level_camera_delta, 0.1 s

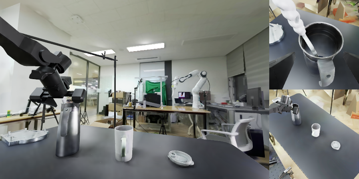R -313 39 466, -13 64 76, 99 1 16, 86. Camera 263, 0 -8 100, 100 -1 0

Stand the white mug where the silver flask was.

R500488499499500499500
